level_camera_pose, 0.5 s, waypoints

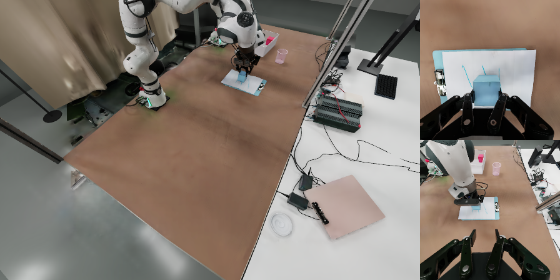R 231 589 969, 25 85 46, 87 1 -49, 52. L 262 834 1218, 0 100 0, -87 0 50, 55. Camera 898, -1 82 57, 100 1 0
R558647492525585546587501451052 L565708554500600500413500550055

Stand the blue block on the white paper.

R558647492525585546587501451053 L565712555500600501413499550015
